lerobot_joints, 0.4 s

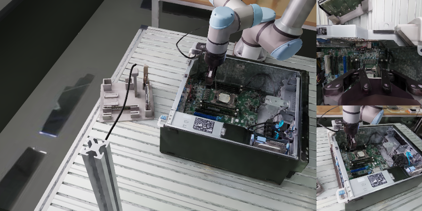R joints 45 -104 138 -126 -90 -135, 323 -137 95, 0 0 -100, -100 0 0, 44. Camera 1239 -78 998, -62 -19 -76, -30 95 1
{"j1.pos": 44.6, "j2.pos": -103.5, "j3.pos": 138.4, "j4.pos": -125.7, "j5.pos": -90.3, "j6.pos": -134.9, "grip.pos": 49}

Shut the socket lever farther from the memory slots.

{"j1.pos": 48.9, "j2.pos": -105.4, "j3.pos": 140.2, "j4.pos": -125.6, "j5.pos": -90.3, "j6.pos": -130.6, "grip.pos": 49}
